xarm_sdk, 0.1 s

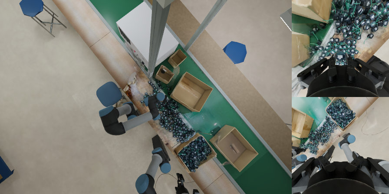R 93 -183 680, 0 0 -100, -66 -75 0, 85. L 366 354 186, -1 0 -100, -80 -60 0, 32. Camera 222 382 1510, 3 4 -100, 82 -57 0
right.set_servo_cartesian([92.8, -183.4, 680.0, 179.7, 0.1, -41.1])
right.set_gripper_position(850)
left.set_servo_cartesian([365.6, 354.0, 185.7, 179.8, 0.3, -53.1])
left.set_gripper_position(318)

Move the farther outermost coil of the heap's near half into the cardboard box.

left.set_servo_cartesian([365.4, 293.6, 223.8, 179.8, 0.3, -56.4])
left.set_gripper_position(0)
